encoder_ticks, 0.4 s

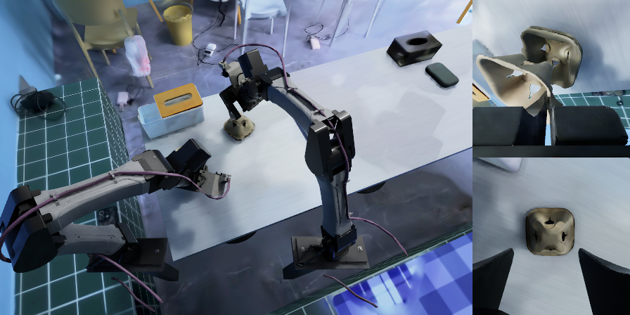R joints 28 125 113 -42 -10 -12, 461 -36 133, 43 42 -80, 69 -72 -1, 87. L joints -53 72 51 -46 -12 54, 211 140 123, 40 -17 -90, -88 21 -43, 1. Camera -142 -7 858, 49 -2 -87, -1 -100 1
2369,3469,3331,1565,1939,1911,87,1450,2873,2633,1525,1909,2665,1

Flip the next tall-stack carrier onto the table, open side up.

2377,3508,3337,1583,1961,1890,87,1450,2873,2633,1525,1907,2665,0
